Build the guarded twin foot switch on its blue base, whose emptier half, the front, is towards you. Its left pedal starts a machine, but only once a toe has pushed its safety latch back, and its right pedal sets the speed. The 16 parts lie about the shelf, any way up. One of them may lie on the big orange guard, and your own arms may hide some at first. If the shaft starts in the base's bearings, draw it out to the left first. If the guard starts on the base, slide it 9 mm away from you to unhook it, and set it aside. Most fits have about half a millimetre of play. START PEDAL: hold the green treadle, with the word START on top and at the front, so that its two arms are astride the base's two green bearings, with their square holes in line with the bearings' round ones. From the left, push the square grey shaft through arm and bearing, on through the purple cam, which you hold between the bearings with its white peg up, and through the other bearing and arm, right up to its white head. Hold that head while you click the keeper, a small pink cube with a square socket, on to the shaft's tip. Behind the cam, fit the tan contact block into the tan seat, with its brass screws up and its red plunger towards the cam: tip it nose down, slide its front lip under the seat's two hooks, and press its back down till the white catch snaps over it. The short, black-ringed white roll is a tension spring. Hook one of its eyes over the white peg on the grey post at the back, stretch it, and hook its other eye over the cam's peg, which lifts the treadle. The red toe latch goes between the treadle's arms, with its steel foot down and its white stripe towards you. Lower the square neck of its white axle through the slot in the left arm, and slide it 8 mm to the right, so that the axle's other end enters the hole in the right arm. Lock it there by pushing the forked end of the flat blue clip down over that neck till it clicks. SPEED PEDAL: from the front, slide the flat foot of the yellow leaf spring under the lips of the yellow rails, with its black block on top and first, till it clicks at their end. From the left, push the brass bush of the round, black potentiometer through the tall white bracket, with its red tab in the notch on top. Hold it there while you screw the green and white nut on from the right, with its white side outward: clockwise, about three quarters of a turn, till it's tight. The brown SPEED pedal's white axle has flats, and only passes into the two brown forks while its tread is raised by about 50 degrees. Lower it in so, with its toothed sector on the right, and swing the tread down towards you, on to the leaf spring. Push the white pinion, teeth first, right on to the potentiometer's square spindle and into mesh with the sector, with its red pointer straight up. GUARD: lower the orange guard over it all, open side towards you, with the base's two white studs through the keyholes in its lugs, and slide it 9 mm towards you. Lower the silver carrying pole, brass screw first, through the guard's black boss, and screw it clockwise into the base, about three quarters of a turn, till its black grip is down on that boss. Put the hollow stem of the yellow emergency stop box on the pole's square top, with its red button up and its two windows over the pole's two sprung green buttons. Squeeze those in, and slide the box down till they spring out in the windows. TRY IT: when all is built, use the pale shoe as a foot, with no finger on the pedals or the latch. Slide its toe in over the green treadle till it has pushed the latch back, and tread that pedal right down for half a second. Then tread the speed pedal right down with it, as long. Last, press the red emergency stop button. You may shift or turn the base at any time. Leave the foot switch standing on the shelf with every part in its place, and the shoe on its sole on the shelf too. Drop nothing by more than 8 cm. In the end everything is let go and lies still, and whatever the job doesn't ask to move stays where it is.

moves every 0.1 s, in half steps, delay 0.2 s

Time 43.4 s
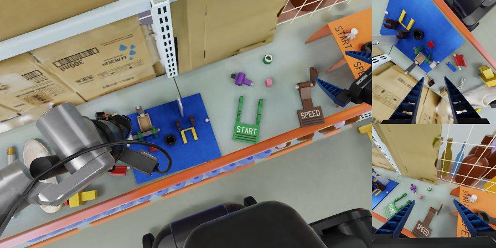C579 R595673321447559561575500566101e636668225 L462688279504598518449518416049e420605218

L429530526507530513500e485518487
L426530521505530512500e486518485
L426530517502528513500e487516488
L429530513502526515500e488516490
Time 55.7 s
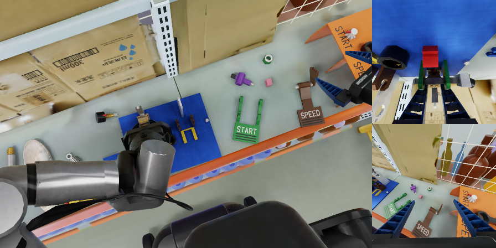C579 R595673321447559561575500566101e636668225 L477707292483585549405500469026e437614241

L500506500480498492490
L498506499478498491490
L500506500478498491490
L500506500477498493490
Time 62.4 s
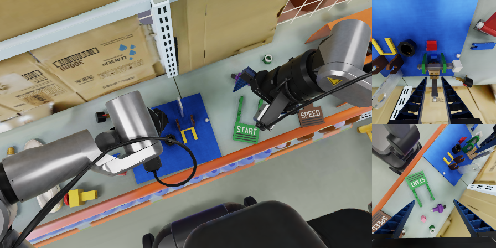C579 R551690303468595497415473545101e628628269 L477701291492597522405500468035e435610238

R549504505505486485500e503462490
R542500505504490487500e504470489
R535500503503490490500e503476490
R527500502502494494500e503484490
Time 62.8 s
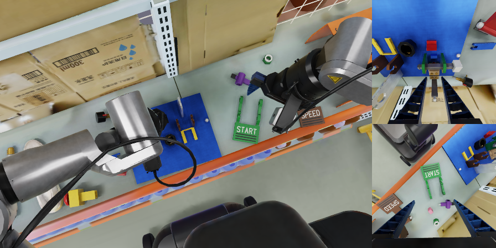C579 R560691303478598497408481535101e629621267 L477701291492597522405500468035e435610238

R516498503e502490494
R506498502e501496498
hold
hold
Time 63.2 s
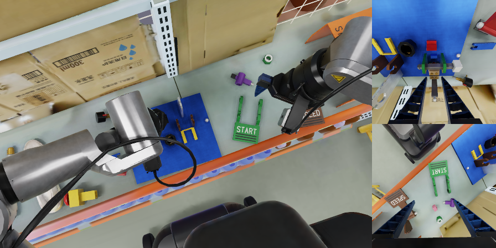C579 R565691303482598497406484531101e630618266 L477701291492597522405500468035e435610238

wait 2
R498508499501498498500e496504507
R489528496500494494500e485510521
R478550489500488487500e470514535
R473558485502484482500e459510544
R475556486504482480500e455504544
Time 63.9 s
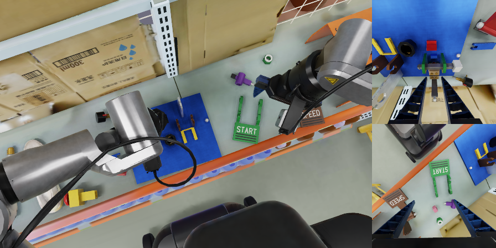C579 R564695303486599497405487529101e628619268 L477701291492597522405500468035e435610238

R480544490505482483500e457498537
R489528495506486487500e469496524
R495510496504494495500e486498510
hold
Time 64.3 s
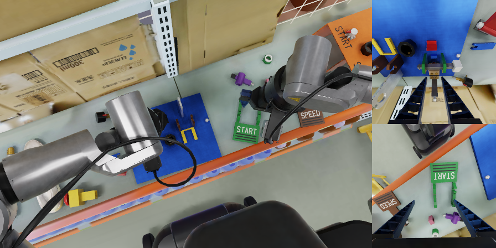C579 R560706301498600499402498518101e620620276 L477701291492597522405500468035e435610238

hold
hold
hold
R500500500500500500460
R500500500500500500460
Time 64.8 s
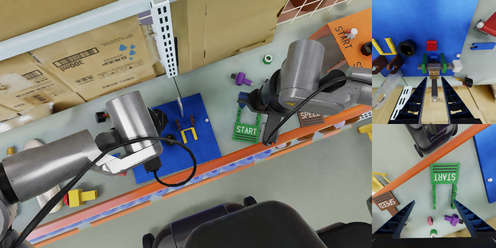C579 R559706301500600500401500517101e619620277 L477701291492597522405500468035e435610238

R500500500500500500460
R500500500500500500460
R500500500500500500470
R500500500500500500485
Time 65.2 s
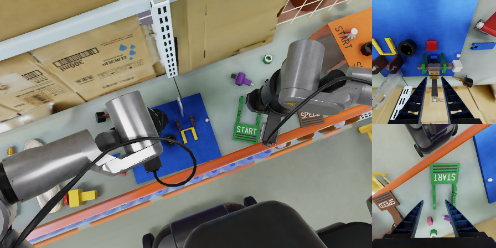C579 R559706301499600500401499517040e619620277 L477701291492597522405500468035e435610238

hold
hold
hold
hold
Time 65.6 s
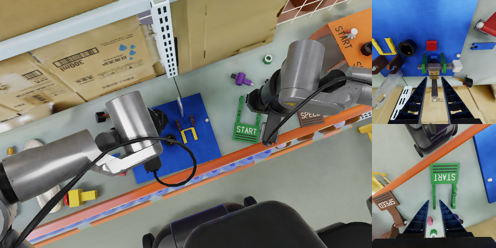C579 R559706301499600500401499517026e619620277 L477701291492597522405500468035e435610238

R501506503
R500512506
R501512504
R500512500
R501514498
R501514498
